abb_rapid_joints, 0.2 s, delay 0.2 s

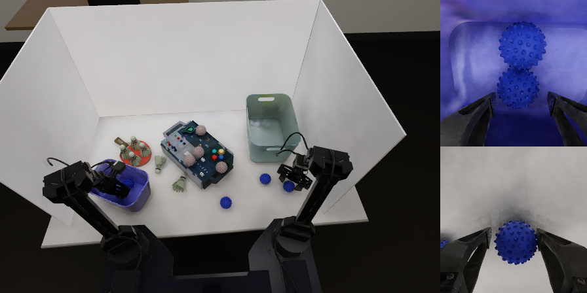R joints -20 13 49 0 25 19, 261 -378 26, 2 0 -100, -62 -78 -1, 58. L joints 30 9 51 -14 25 63, 248 407 54, 12 -5 -99, -40 -92 -1, 62. Camera -186 -22 1054, 55 -3 -83, -6 -100 0
T_ROB_R: MoveAbsJ [-19.7,13.0,49.3,0.3,25.5,18.9], vmax, fine, tool0;
T_ROB_R: g_MoveTo 58.0;
T_ROB_L: MoveAbsJ [29.6,9.4,51.2,-14.4,24.5,63.2], vmax, fine, tool0;
T_ROB_L: g_MoveTo 62.0;

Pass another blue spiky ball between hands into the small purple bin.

T_ROB_R: MoveAbsJ [-19.6,13.3,50.1,0.1,24.9,19.2], vmax, fine, tool0;
T_ROB_R: g_MoveTo 36.1;
T_ROB_L: MoveAbsJ [29.6,3.4,51.8,-12.1,30.6,60.7], vmax, fine, tool0;
T_ROB_L: g_MoveTo 62.6;
